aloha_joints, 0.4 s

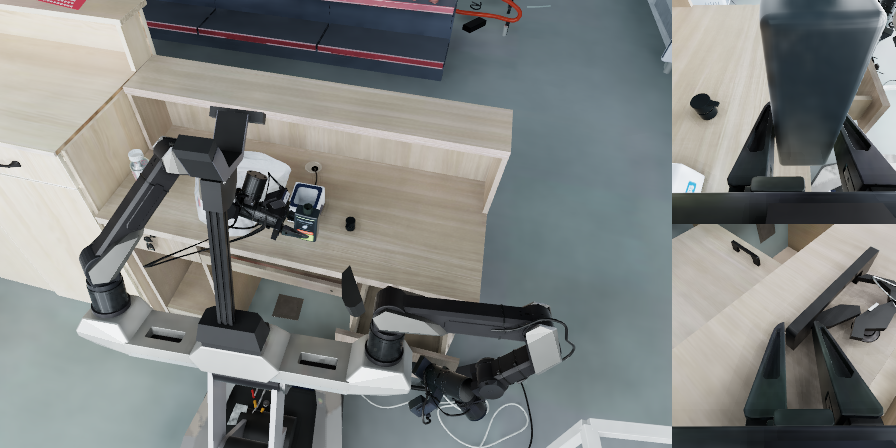R joints -90 176 -48 13 37 80, 17 -417 -85, 45 63 -63, 7 68 73, 19. L joints -45 132 -50 -59 -41 31, 255 -87 138, -6 -96 -28, -100 6 1, 36. Camera -519 -312 1112, 63 11 -77, 18 -98 0
[-0.783, 2.305, -0.880, -1.036, -0.717, 0.545, 0.34, -1.563, 3.076, -0.833, 0.224, 0.648, 1.398, 0.18]

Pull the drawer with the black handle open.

[-0.783, 2.305, -0.880, -1.036, -0.717, 0.545, 0.00, -1.581, 3.083, -0.842, 0.233, 0.596, 1.381, 0.00]
